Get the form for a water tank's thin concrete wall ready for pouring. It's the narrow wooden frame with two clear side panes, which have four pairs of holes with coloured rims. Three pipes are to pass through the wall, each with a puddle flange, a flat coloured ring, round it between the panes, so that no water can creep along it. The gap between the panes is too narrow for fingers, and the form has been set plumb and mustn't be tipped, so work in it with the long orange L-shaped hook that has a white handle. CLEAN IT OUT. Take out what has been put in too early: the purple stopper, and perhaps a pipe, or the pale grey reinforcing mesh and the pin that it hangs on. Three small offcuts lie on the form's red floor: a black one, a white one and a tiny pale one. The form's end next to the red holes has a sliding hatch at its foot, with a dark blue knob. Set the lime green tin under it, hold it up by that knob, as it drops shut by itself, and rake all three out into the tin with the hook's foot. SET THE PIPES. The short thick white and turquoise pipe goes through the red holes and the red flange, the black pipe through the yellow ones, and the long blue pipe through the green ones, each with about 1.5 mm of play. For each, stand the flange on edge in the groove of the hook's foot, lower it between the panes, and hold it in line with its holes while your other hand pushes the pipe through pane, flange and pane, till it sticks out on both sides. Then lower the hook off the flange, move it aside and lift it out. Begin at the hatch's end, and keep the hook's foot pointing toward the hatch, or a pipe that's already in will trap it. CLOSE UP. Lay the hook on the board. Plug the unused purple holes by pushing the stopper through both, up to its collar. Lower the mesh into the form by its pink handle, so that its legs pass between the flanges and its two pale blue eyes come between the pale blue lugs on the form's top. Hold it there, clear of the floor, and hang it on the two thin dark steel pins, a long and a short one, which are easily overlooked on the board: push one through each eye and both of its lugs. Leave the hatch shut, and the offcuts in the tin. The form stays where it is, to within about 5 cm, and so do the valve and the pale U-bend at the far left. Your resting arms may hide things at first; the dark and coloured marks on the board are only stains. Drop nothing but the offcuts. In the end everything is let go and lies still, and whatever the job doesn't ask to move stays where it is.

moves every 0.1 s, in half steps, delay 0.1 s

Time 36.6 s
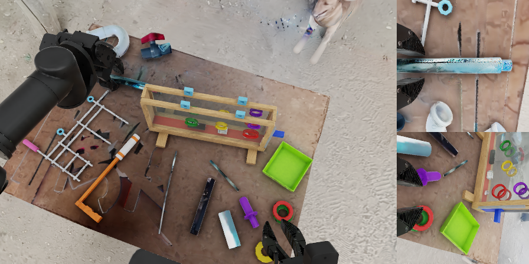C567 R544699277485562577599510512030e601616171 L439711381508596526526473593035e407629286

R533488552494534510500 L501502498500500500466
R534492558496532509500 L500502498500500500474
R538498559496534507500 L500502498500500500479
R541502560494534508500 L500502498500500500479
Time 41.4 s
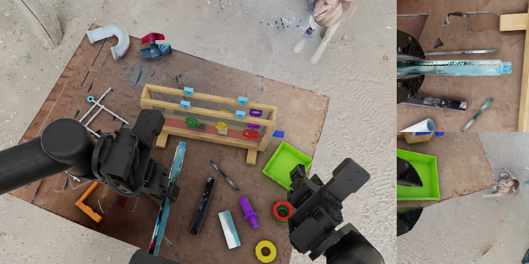C567 R566702308524575562578523442030e586639191 L482702292526596494594473479022e389630269

L517508502
L515508505e511500512
L515508503e509500514
L512506506
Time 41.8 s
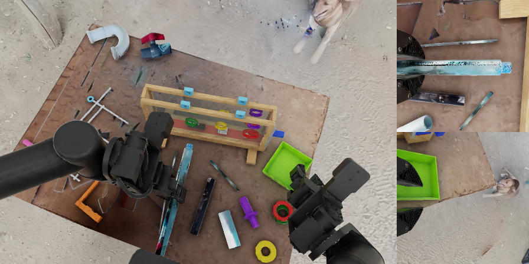C567 R566702308524575562578523442030e586639191 L485704292526596494594473478022e392632270

L512506506
L511504504
L511504504
L511504504
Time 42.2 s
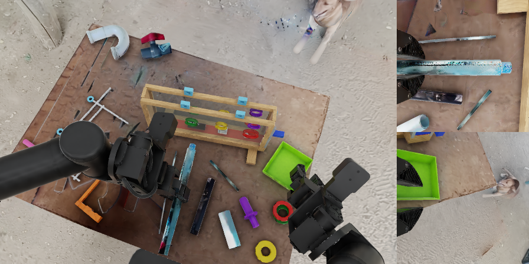C567 R566702308524575562578523442030e586639191 L487705293526596494594473478022e394633271

L509504504
L505502503
Le498492509
Le496492507
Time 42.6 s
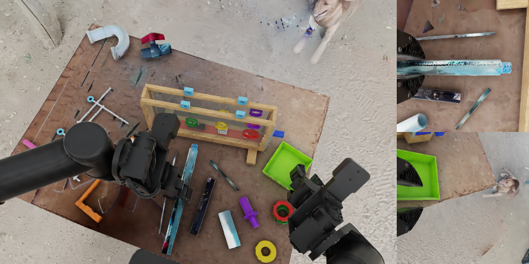C567 R566702308524575562578523442030e586639191 L488706293526596494594473478022e395634271

L500496502
L502496501
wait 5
L498504500
L498510500
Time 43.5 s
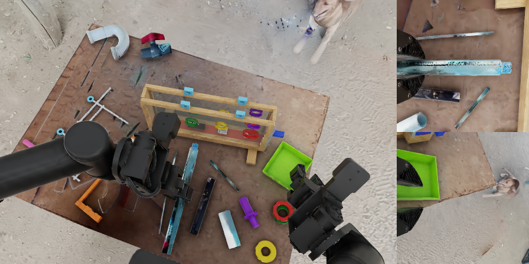C567 R566702308524575562578523442030e586639191 L488706293527596494594473478022e395633272

L498512500
L498508499
L500508498
L500512498
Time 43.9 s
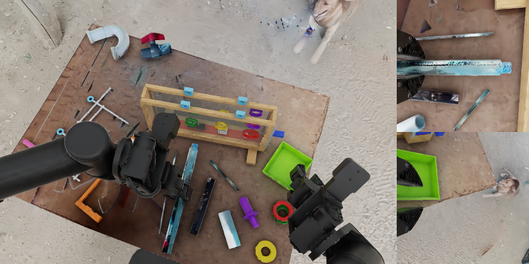C567 R566702308524575562578523442030e586639191 L488707294527596494594473478022e395633272

L500514498498498500490
L499510496
L500510498
L500512498
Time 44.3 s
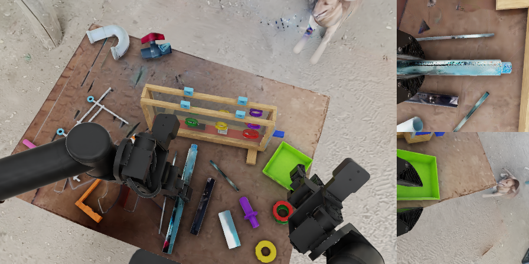C567 R566702308524575562578523442030e586639191 L488709294527596494594473479022e395633272

L500512498
L499508496
L499506496
L499504496
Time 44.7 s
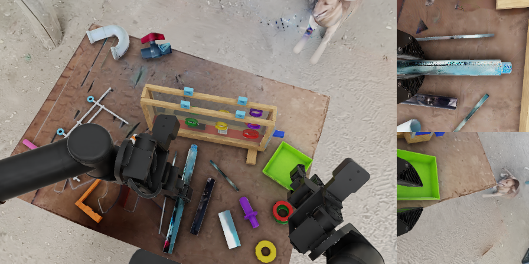C567 R566702308524575562578523442030e586639191 L488711294527596494594473480022e396634272

L499502496500502500514
L499502496500502500512
L500502498500500500511
hold
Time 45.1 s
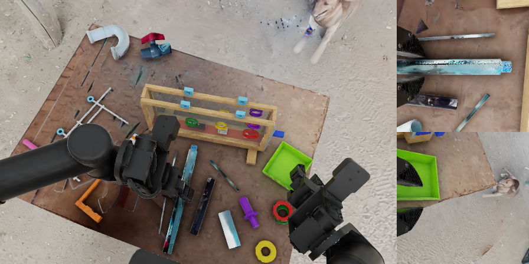C567 R566702308524575562578523442030e586639191 L488711294527596494594473479031e396634272

hold
hold
hold
R498508500 L487474507500502500500
R498518500 L476446514500504502500
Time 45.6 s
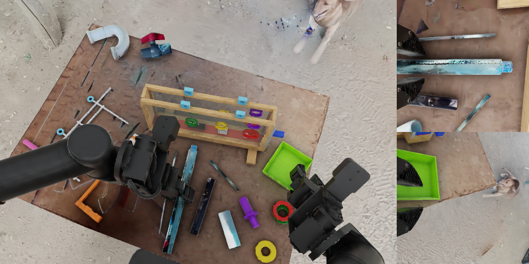C567 R566702308524575562578523442030e586639191 L488710293526596493594473479033e395633272

R496518499 L478448520
R497520497 L473470533505508503500
R497524497 L457490543506514509500
R499528496 L448496559507516511500
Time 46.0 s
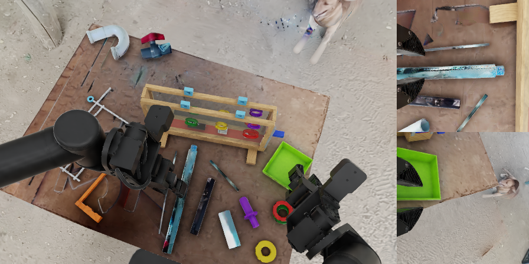C567 R566705309524574562578523442030e584640191 L482703297524597493593475474033e392629275

R497528497 L450500557507516511500
R497518497 L450500559507514511506
R497510495 L450500557507516511506
R499504496500500500469 L450500557507516511507
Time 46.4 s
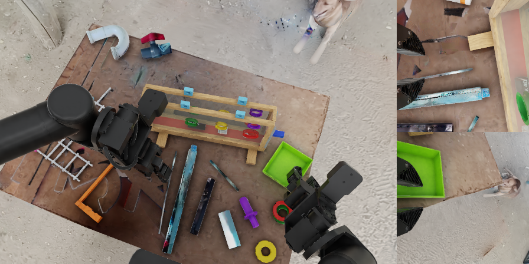C567 R566708309524574562578523442030e583641191 L472703307516599495591483462036e393625280

R499504496500500500469 L450500557507516511500
R497504497500500500477 L450500557507516511500
R497504497500500500495 L450498559507516511500
R497504497 L451498556506514509500
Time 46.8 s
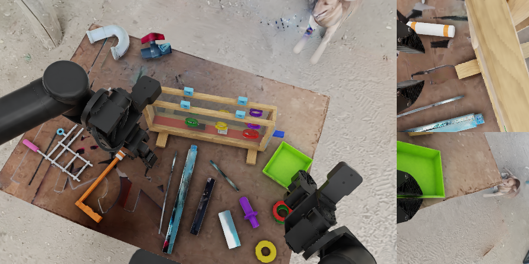C567 R566708309524574562578523442003e583641191 L461704318508600497587492451041e395621285

R497504497 L453498554506514509500
R501490514498488500500 L463498544504512509500
R505476530498478500497 L475496535503510505500
R518476549501468498497 L488498519e500476516
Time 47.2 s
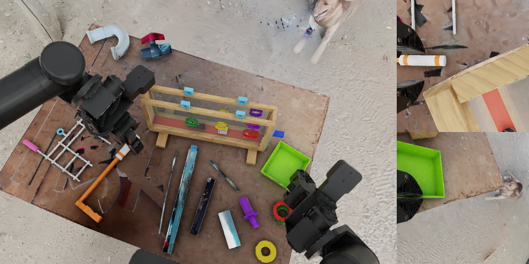C567 R565708310520575563581523446003e585640192 L453704327501600500582499442041e397619288

R525482564503464497497 L496496509e493474514
R525484546503480497497 L497496505
R522484542504484499497
R512490542502478500497
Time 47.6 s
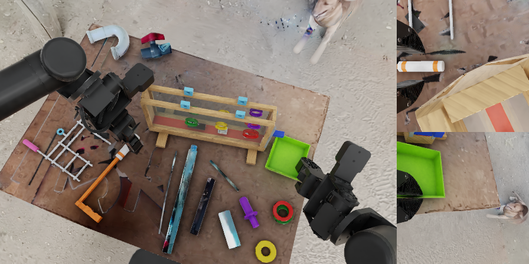C567 R567707318507575565590523464003e590635199 L452704328501600501581500441041e397616290

R521486544501480498497 L500496502
R518484533503488497497 Le496482509
R508492527504490499497 Le496480509
R502498524502490500497
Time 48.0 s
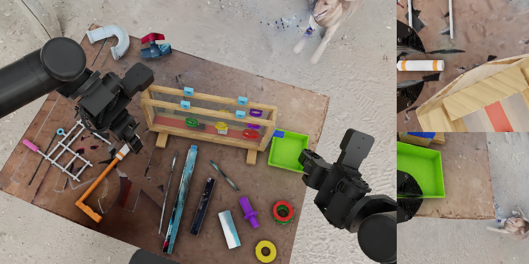C567 R569707323499575566594523475003e592632204 L452704329501600501581500441041e396614291

R502498524502492500497
R498492519
R496496511
R494498510
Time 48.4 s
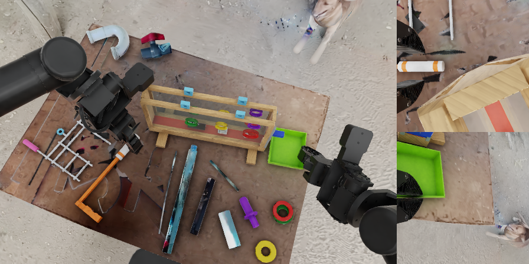C567 R569708326496575566595523480003e592632206 L452704328501600501581500441041e396613291

R494502510 Le498484509
R494504508 Le498482509
R493506506
R495504503
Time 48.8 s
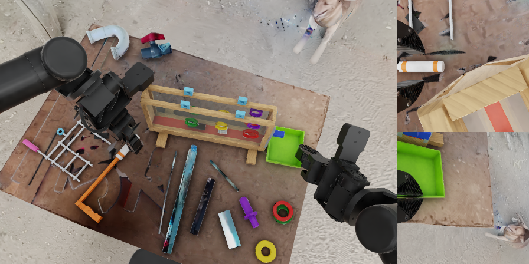C567 R567708327496574567595523480003e591633207 L452704329501600501581500441041e396612292

R498504499
R500504498
R500504498500500500519
R500504498500500500519
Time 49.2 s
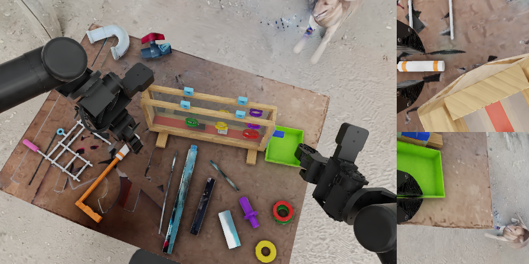C567 R567708327496574567595523480004e591633207 L452704328501600501581500441041e396611292

R500502498500500500517
R502498500500500500507
hold
hold
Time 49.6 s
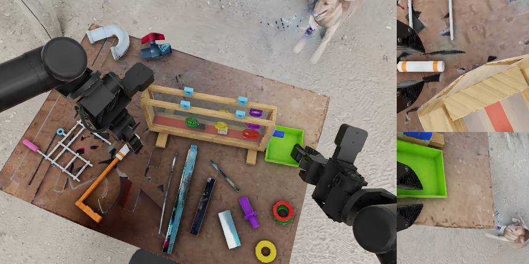C567 R567709327496574567595523480021e591633207 L452704328501600501581500441041e396611292

hold
L500512498500498500494
L497524497500498502494
L496530493499500502494
L498530492
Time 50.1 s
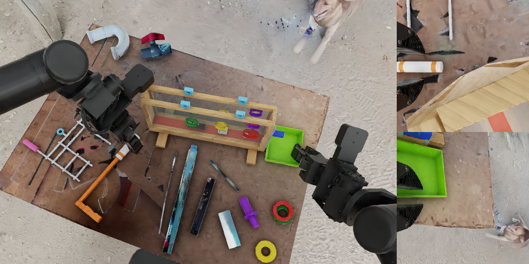C567 R567709327496574567595523480021e591633207 L452706328501600501581500442037e396612292

L497528497
L497528497
L498518499
L498508499
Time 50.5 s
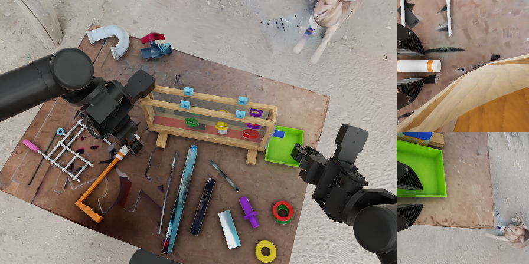C567 R567709327496574567595523480021e591633207 L452711328500600501581500441035e397614291

L498502499500500500466
L500502498500500500466
L498502499500500500474
L498502499500500500483
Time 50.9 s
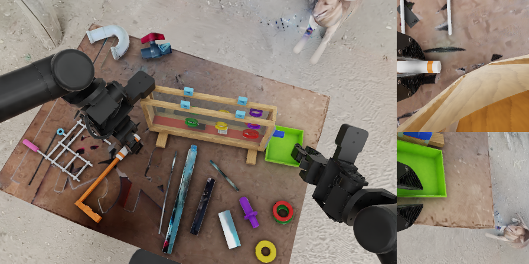C567 R567709327496574567595523480021e591633207 L451712328501600501581500441018e397614291

L500502500500500502483
L500502500500500502483
hold
hold
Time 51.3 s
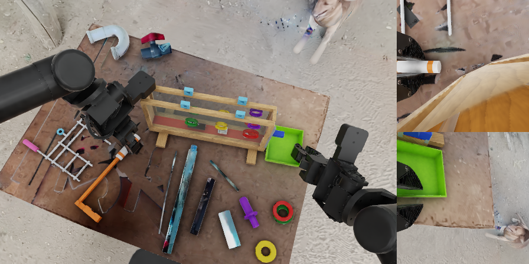C567 R567709327496574567595523480021e591633207 L451712328500600501581501441018e397614291

L500454498
L500406498
L504424509
L505470511
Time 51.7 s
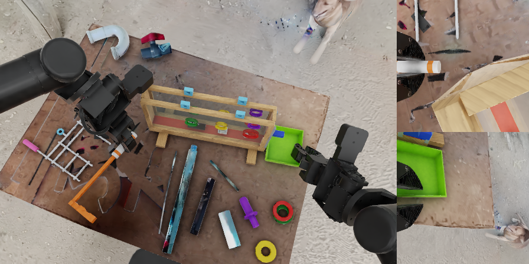C567 R567709327496574567595523480021e591633207 L451702327499600500581501442018e395611292

hold
hold
R498472482501500506500 L504460507515496492490
R497444462503500512500 L508422515528494487490
R499446467506502517500 L508412517531494485490
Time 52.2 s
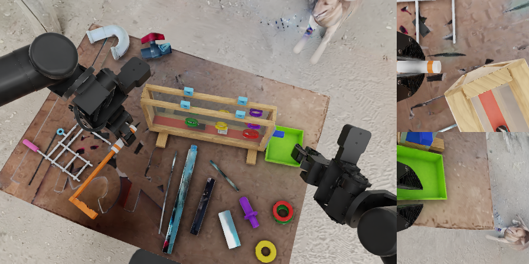C567 R566705325493574567594527480021e593632205 L451695329502600507582502443018e391608290

R494464483505502523500 L513420511527496485490
R492478494505502523500 L508438508522496491490
R498480499505502523507 L506438509522496491490
R491484498506502527507 L507432511524494488490
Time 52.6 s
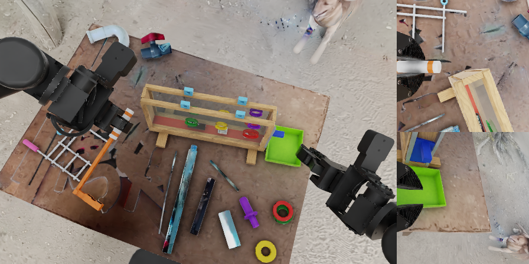C567 R565697322482569570589542481022e596629198 L453681332510596526585505448018e380599283

R498488500505504523505 L505438511522496491490
R498496499505504523500 L506438509522496491490
R496494499506504527500 L508432508524494488490
R499500496503504524500 L506438509522496489490
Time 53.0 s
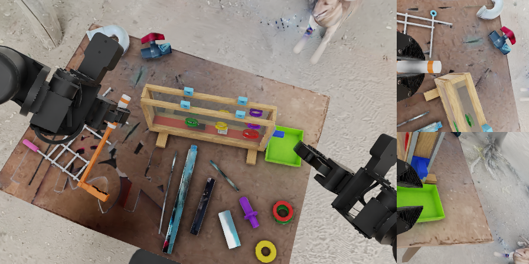C567 R562693322471561574579559483027e597629196 L454668335516589542588507452018e373592278

R500502498505502523500 L506440509522496491490
R496502501506502527500 L507432511524494490490
R498506500503504524500 L508438508521496491490
R494504499503504524500 L506438509522496491490
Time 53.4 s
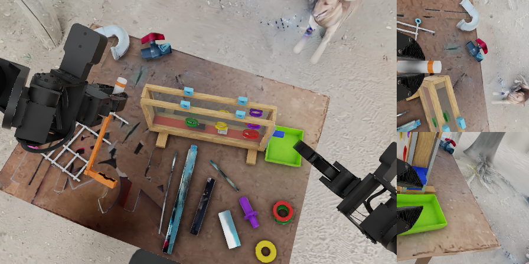C567 R561692322461551577567573485027e596630194 L455655337520580557590508457018e368583272

R492502500507504529500 L507430513526494488490
R494508499506502525500 L506440507521496491490
R494512499503502524500 L508442506521496491490
R490508502505502530500 L509430512526494488490
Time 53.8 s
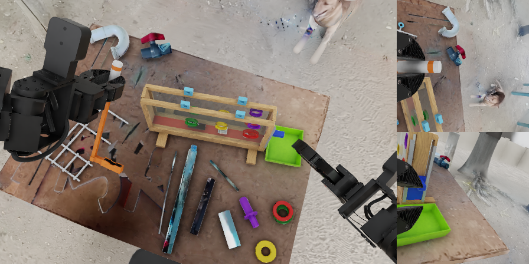C567 R559691323454540579552585488027e594632194 L457642339523568569592508462018e366577267

R494506501503504524500 L506442509522496491490e496468484
R494508501504504526500 L510444508524496490490e498476490
R488506503508502533500 L514438509528494487490
R492512500503502522500 L511460502516496490490
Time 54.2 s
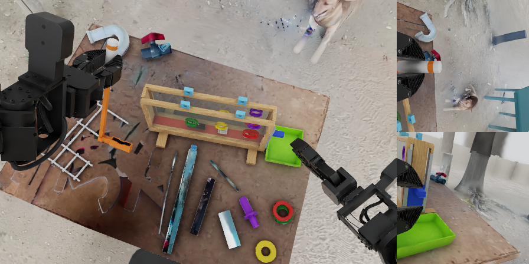C567 R557690323448526581534594492027e591635196 L458629342525552582594507467018e365572265

R493510504503502522500 L513468503519496492490
R487504505507502531500 L519454510528492487490
R483512508506502534500 L532462507531492483490
R482510510506502534500 L536472506531494485490
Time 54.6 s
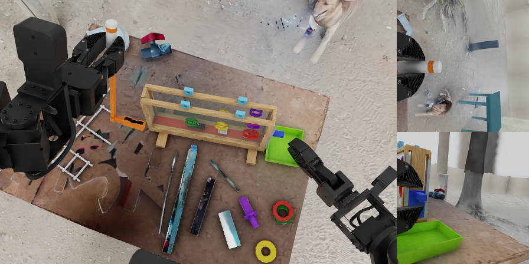C567 R555691324445511583514599497027e587638201 L462619345524533591596505473018e366577267

R477508526505502523500 L536484506529494485490
R472510537501502514500 L537484508529492485490
R472504537501500506500 L532490507525492486490
R477502532 L530492505522494489490
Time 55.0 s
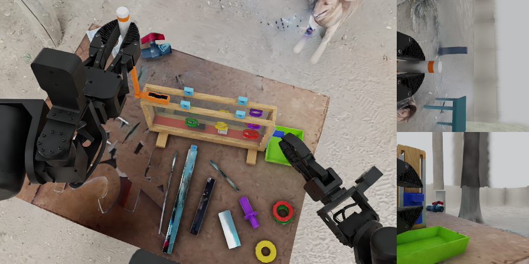C567 R551691329445500584499600500027e581640210 L469613346522508597598501478018e371594274

R488504517 L515498505511498493490
R493502506 L504504501
R498506500498500499491
R498506499498500500491
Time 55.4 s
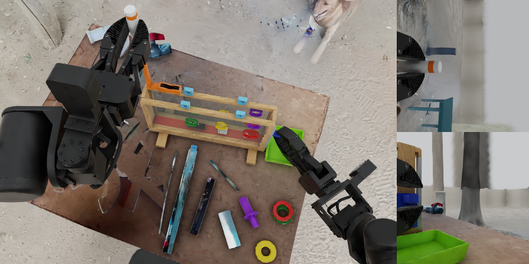C567 R549691332445499583499600500026e579641213 L472613347520500598598499480018e375601276

R498504499500500500493
R498504499
R498504499
hold
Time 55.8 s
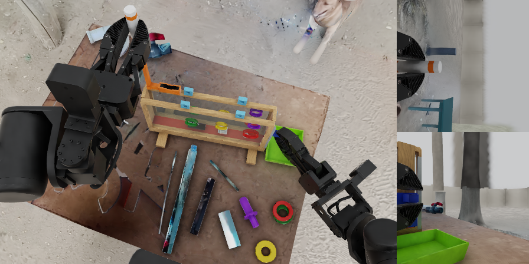C567 R549691332445500584499600500019e579641213 L472613347520500598598498480018e375601276

hold
R498502500500500500489
R498502500500500500489
R500500500500500500492
hold
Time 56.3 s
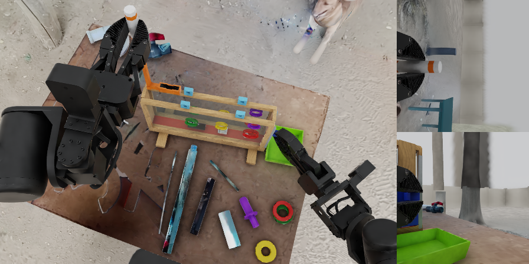C567 R549692332445500583499600500012e579641213 L472613347520500598598498480018e374601276

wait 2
R502482500500500500506
R502466500
R500460500
R500466500
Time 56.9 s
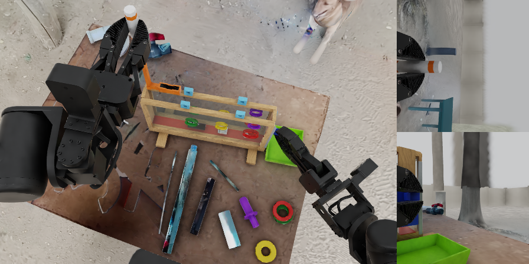C567 R549688332445500583499600499012e580641211 L472613347520500598598498480018e374602276

R500472500 Le501512496
R500482500 Le501512496
R500484500
R500484500
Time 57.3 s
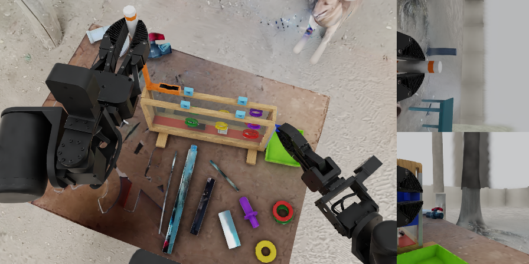C567 R549684332445500583499600500012e582640208 L471613347520501598598498480018e374602275

R500484500
R500486500
R500488500
R500488500
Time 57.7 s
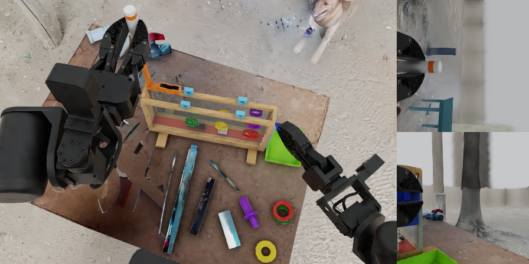C567 R549681332445500583499600500012e583640207 L472613347520500598598498480018e374602275

R500486500
R500490500
R500496500
hold
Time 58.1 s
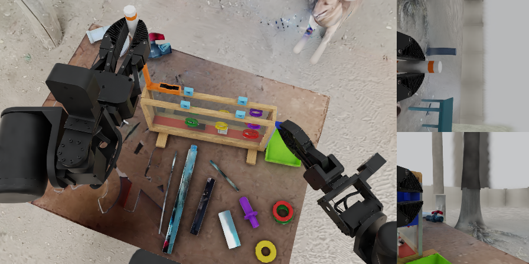C567 R549680332445500583499600500012e583640206 L472613347520500598598498480018e374603275

hold
L500520500
L500538500
L499562502
L498568500
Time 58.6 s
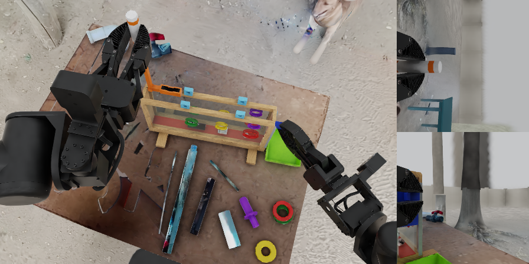C567 R549680332445500583499600500012e583640206 L472617347521499598598498479018e375605275

L498572500
L498570500
L498570500
L498570500
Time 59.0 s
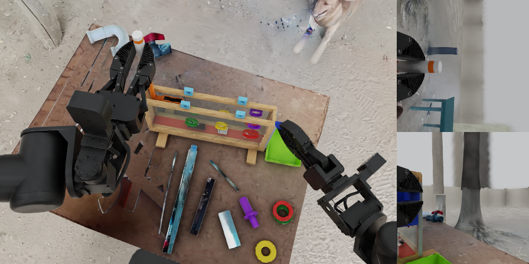C567 R549680332445500583499600500012e583640206 L472629347521499598598498479018e377612273

L498570500e509540475
L496568499e510542473
L494568499
L496568501
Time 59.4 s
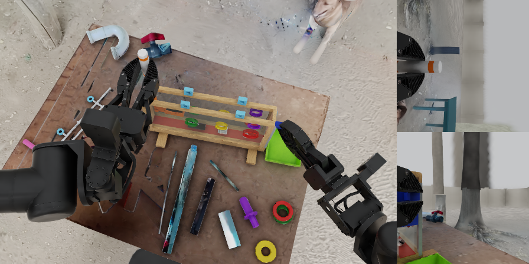C567 R549680332445500583499600500012e583640206 L472642347521500598598498479018e379619269

L496568501
L496568501
L525544494
L555518487
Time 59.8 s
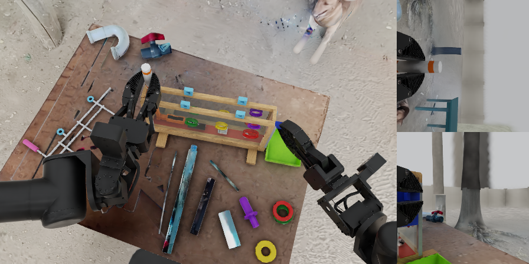C567 R549680332445500583499600500012e583640206 L473654347520500598598499480018e383626267

L573498485
L571496488e550548493
L571498488e553548488
L569500488
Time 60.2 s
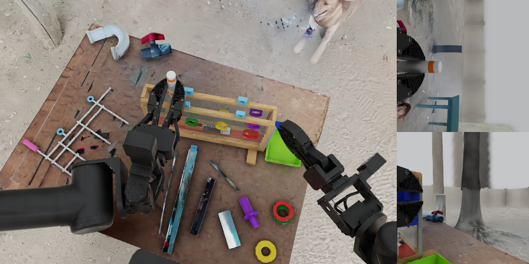C567 R549680332445500583499600500012e583640206 L487655343521500598598499479018e392635266

L569502488
L571498488
L571500486
L571498486
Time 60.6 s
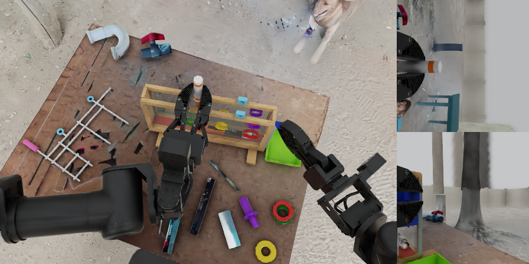C567 R549680332445500583499600500012e583640206 L501655341520500598598498480018e404643265

L571500488e566532483
L573500487e567530478
L569504486
L569502488
